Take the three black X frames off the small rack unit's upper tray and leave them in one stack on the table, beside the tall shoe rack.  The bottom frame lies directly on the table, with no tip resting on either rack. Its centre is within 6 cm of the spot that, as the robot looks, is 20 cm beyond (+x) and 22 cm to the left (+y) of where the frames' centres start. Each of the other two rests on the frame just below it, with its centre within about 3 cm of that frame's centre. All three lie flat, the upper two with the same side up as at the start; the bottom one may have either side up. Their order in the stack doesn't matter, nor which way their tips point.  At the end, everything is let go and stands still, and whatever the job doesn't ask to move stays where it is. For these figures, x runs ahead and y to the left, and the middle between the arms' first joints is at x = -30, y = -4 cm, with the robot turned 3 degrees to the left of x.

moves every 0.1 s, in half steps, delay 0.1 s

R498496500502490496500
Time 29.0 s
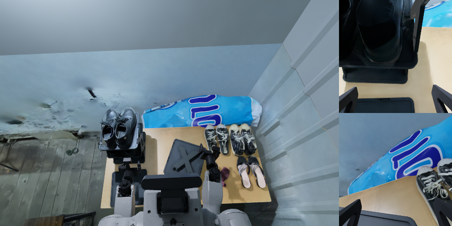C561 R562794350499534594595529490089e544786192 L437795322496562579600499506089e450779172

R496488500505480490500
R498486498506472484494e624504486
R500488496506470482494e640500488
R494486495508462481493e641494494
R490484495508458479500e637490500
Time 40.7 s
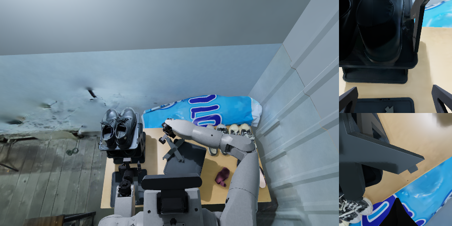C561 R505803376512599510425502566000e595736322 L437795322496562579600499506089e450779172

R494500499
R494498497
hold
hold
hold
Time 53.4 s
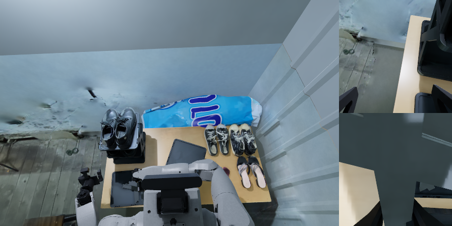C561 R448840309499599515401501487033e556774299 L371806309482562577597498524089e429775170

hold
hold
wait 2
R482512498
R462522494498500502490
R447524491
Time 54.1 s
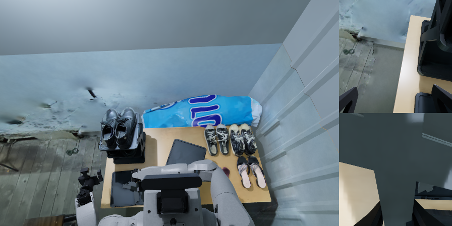C561 R445843309499599515401501487033e553775297 L371806309482562577597498524089e429775170

R449520489e451520467
R457514490e457520464
R473512487
R483514490
R484514498
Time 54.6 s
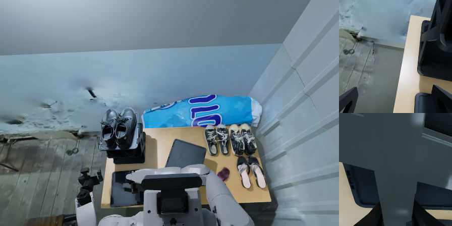C561 R436847306498599514401500486033e545778292 L371806309482562577597498524089e429775170

R486516503
R486512499e486512477
R490506497e490514475
R495512491
R501516494
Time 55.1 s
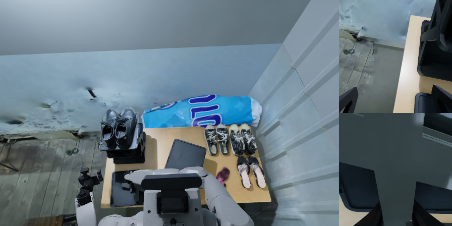C561 R434850307498599515401500487033e542779289 L371806309482562577597498524089e429775170

R500514500
R500510502
Re499506488
Re499506488
R499500494
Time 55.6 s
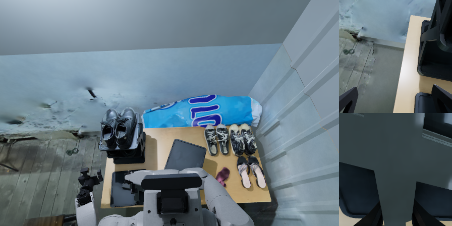C561 R434852307498599515401500487033e541780288 L371806309482562577597498524089e429775170

hold
hold
hold
R500500502500500500520
R500500500500500500520
R500500500500500500518
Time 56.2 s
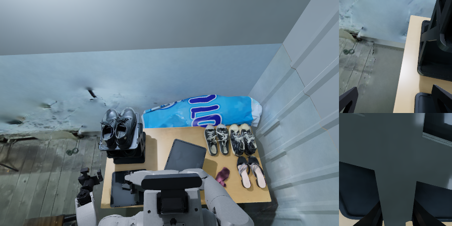C561 R434852307498599515401500487048e541780287 L371806309482562577597498524089e429775170

hold
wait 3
R500506500
R500512502502498498500
R500514500
R500510500
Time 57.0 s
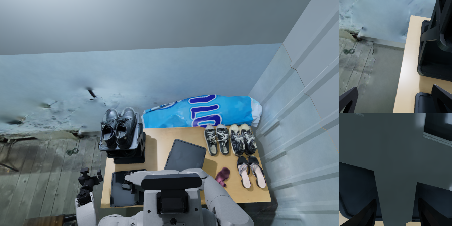C561 R434853307499599515401501486051e541780287 L371806309482562577597498524089e429775170

hold
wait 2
R498502500
R498506500
R500506500500500500493
R500504498500500500493
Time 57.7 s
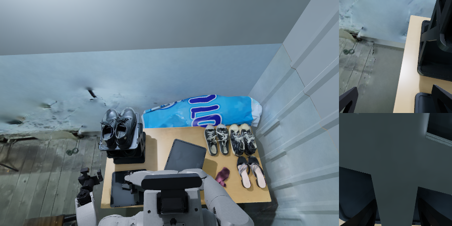C561 R434854307499599516401501486048e541780287 L371806309482562577597498524089e429775170

hold
hold
hold
hold
R500500498500500500460
R500500498500500500460
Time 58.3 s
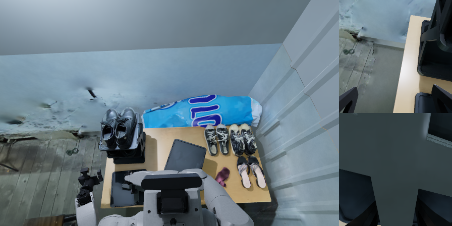C561 R434854307499599516401501486033e541780287 L371806309482562577597498524089e429775170

R500500500500500500468
R500500500500500500468
R500500500500500500468
R500488500
R502476500
R510452501
R516434502e527500509
R513454509e521500506
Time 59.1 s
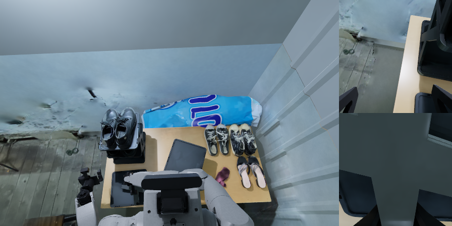C561 R435846305499599516401501485033e542780287 L371806309482562577597498524089e429775170

R509486511
R506504505
R504502502
hold
hold
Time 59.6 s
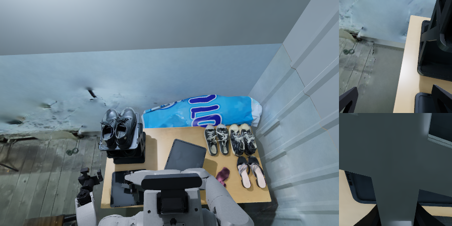C561 R436844306499599516401501485033e544780288 L371806309482562577597498524089e429775170

hold
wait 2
R512482503500506500490
R523462508498512500490
R543432516498522502490
R554416522500528502490
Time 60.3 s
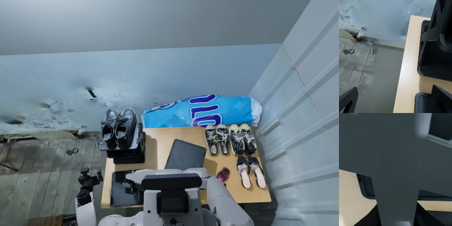C561 R440837308500599515400501494033e548780289 L371806309482562577597498524089e429775170

R566412523500528502490e560480538
R570418521500526500490e563472549
R579416534504528498490
R579418536504530500490
R583428530502528502490e574460548
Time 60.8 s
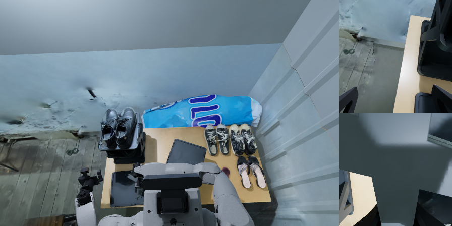C561 R458816313504599514402501520033e563774297 L371806309483562577597498524089e429775170

R587436531500526500490e584426581
R582440544502524498490
R575442556504524498490e570426565
R567450551504522500490e563434551
R539474530504512500490
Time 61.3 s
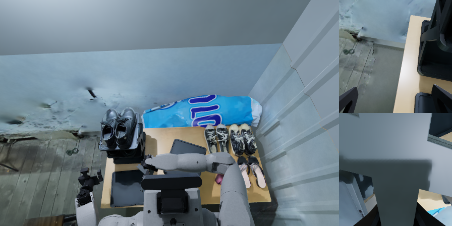C561 R476803321507599513408501539033e578762309 L371806309483562577597498524089e429775170

R533482531502512500490
R539484536498516500490e535450532
R547476549500522500490e544434539
R548474579504522498490e542432540
R537476590504518500490
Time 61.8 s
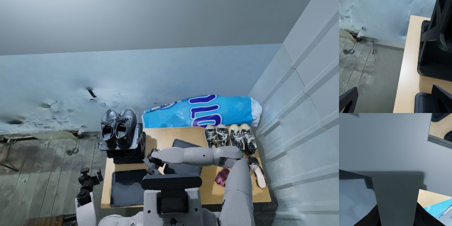C561 R485800330509599512414501551033e587752315 L371806309483562577597498524089e429775170

R528488581502516500490
R513498572500508500490e505454529
R503504569e496446536
R500494584
R495482566506502501490
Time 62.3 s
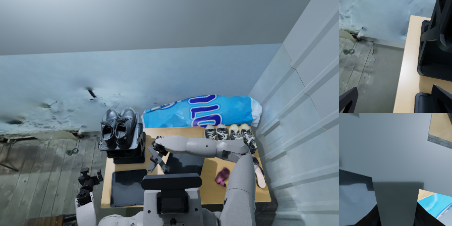C561 R489800349510599510418502557033e590742321 L371806309483562577597498524089e429775170

R491494551e485464525
R487506553e477464528
R486502577
R488488559
R487498549
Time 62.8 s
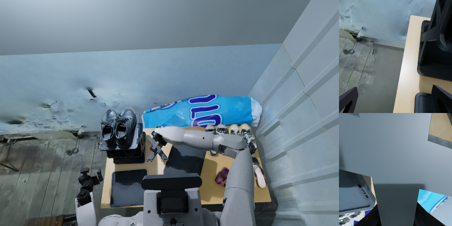C561 R488801364510599513419500558033e585737326 L371806309483562577597498524089e429775170

R485512553e470486515
R481518568e460486518
R489504545
R488508543
R485524549
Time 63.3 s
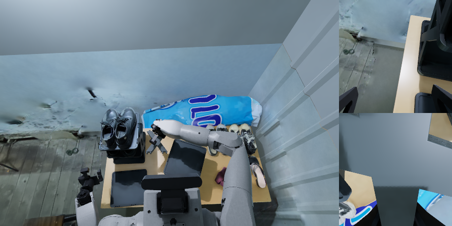C561 R486805375510599512418501557033e579736328 L371806309483562577597498524089e429775170

R486538563
R491550549
R492560535
R495566532
R494572521
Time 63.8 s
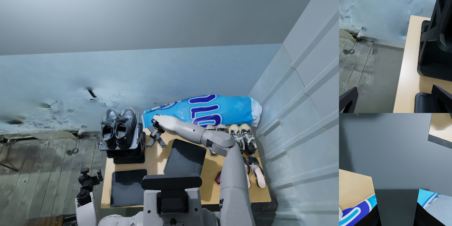C561 R485816389509599512418500557033e571739327 L371806309483562577597498524089e429775170

R494572518
R497574514e460544478
R497546506e474534481
R494552497
R494560501
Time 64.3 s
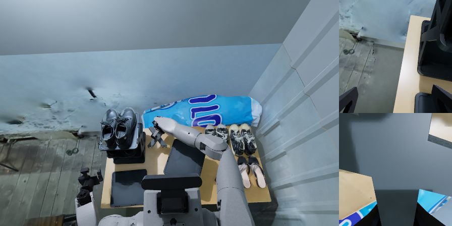C561 R485832392510599512418501557033e563746324 L371806309483562577597498524089e429775170

R493572509
R496546500
R496546496
R492548499
R494548503e460526480
